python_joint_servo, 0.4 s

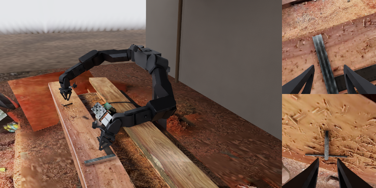R joints -81 31 112 -45 81 -13 -67, 692 -306 143, -3 1 -100, -45 89 2, 33. L joints 24 -57 -12 64 53 -29 -55, 592 549 170, 55 -7 -83, -23 -97 -6, 53. Torso joints 17. Base. Camera 809 1736 898, -33 -88 -34, -94 35 0
right.servo_j([-1.414, 0.540, 1.950, -0.794, 1.413, -0.230, -1.169])
right.gripper.move(0.033)
left.servo_j([0.426, -1.003, -0.215, 1.116, 0.923, -0.500, -0.956])
left.gripper.move(0.053)
torso.move(0.017)
base.move(0.000, 0.000, 0.000)

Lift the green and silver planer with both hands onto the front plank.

right.servo_j([-1.446, 0.575, 1.900, -0.799, 1.325, -0.411, -1.255])
right.gripper.move(0.047)
left.servo_j([0.372, -1.088, -0.224, 1.185, 0.680, -0.829, -0.599])
left.gripper.move(0.063)
